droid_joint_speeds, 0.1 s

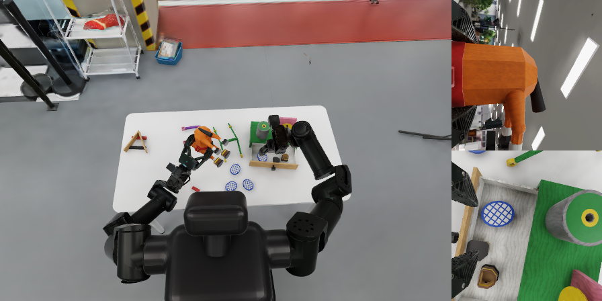R joints -54 -39 44 -72 -119 75 -65, 510 -262 97, 19 1 -98, 9 -100 0, 62. L joints -21 32 -54 -78 36 -48 -2, 523 50 265, 71 -58 40, -63 -77 0, 72. Camera -96 -15 1280, 47 -2 -88, -3 -100 0

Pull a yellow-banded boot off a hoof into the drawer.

[-0.27, -0.02, 0.49, 0.03, 0.22, -0.10, 0.56, 0.34, 0.00, 0.00, 0.00, 0.00, 0.00, 0.00, 0.00, 0.68]
